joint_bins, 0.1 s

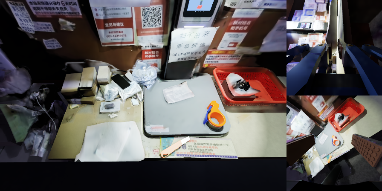R joints 99 -37 -144 -54 -144 -80, 248 -508 540, 57 -1 -82, -52 -78 -35, 75. L joints 102 71 -56 -58 -93 115, 160 313 29, 78 -63 -1, -2 0 -100, 12. Torso joints 149. Base. Head 0 53. Camera 23 1 760, 60 -1 -80, -1 -100 0

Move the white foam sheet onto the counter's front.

128 128 128 128 128 128 254 128 130 131 128 127 127 0 128 128 128 128 128 128
